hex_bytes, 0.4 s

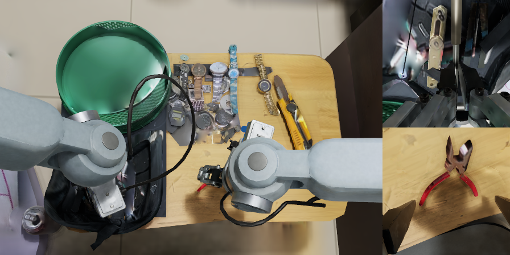R 155 859 80, 0 100 0, 95 0 -30, 90. L -127 869 97, -13 99 0, -90 -12 -42, 6. Camera 914, 9 97 24, 100 -9 0

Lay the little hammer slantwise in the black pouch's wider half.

8008008008008008001CC7FF801894800800800FFF
